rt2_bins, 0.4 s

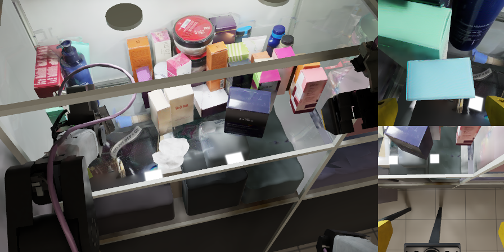R 194 -274 313, 48 -1 -88, -2 -100 0, 94. L 443 248 86, 67 22 -71, 31 -95 0, 79. Camera -101 97 820, 55 -12 -83, -22 -98 0

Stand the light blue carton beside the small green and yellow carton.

0 128 128 128 128 128 128 0 132 131 120 128 129 128 39
